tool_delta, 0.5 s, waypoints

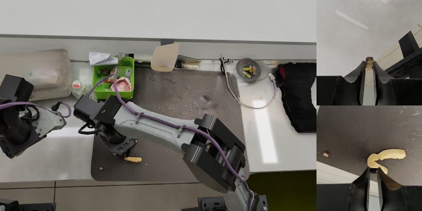R -19 816 175, 1 100 -1, 77 0 64, 13. L -305 765 165, 0 100 -1, 56 -1 -83, 13. Camera 853, 9 92 37, 100 -10 0

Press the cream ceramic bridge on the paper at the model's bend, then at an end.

R481509493499500445494 L500500500500500500487
